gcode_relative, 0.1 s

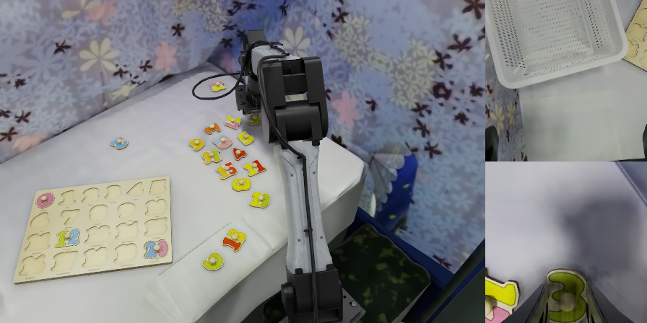R 488 -500 25, 32 -18 -93, -50 -86 -1, 29. L 267 275 313, 48 1 -88, 1 -100 0, 98. Camera -130 6 707, 54 -41 -74, -61 -80 0

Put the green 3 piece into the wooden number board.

T1 G91 G1 X0.0 Y-0.2 Z0.7 A0.0 B0.0 C0.0 S28.2
